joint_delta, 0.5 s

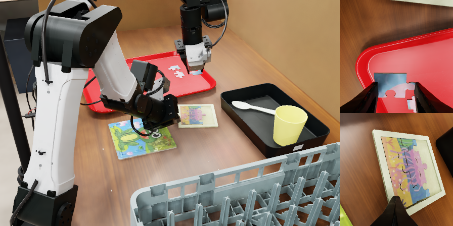R joints 52 117 51 24 22 -29, 334 85 18, 71 33 -63, 70 -45 56, 0. L joints -1 121 99 -61 -1 98, 435 234 82, 12 0 -99, -98 16 -12, 38. Camera 101 -631 570, 23 78 -58, 96 -28 0

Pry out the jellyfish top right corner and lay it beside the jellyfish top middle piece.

R501507512479503502500 L586510468530503498494
